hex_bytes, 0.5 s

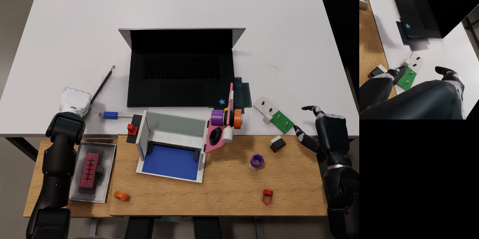R 332 724 385, -47 56 68, 33 -61 73, 46, tips 11 86 164, 11 152 178, -5 101 117, -19 108 113, -38 117 110. L -307 818 463, -25 96 11, 22 -6 97, 33, tips 10 102 158, 11 158 162, 26 112 111, 34 109 111, 57 108 108. Camera 880, 0 88 47, 100 0 0

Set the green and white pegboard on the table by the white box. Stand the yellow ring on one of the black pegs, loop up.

7A98239FD9EC54E51A56C800800800800800800800800800800800800800800800A2F94B88E82C457604674800800800800800800800800800800800800800800800
